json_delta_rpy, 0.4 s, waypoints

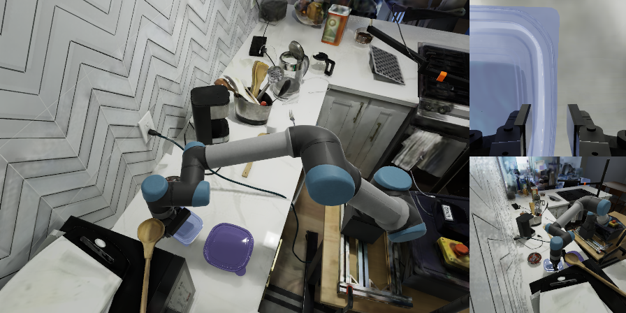R 693 428 99, 0 0 -100, 21 98 0, 26. Camera 314 770 1093, 23 -59 -78, -93 -37 1

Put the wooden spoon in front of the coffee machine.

{"arm": {"position": {"x": -31.9, "y": -9.0, "z": 116.9}, "rotation": {"roll": 1.4, "pitch": 1.2, "yaw": -8.4}}}
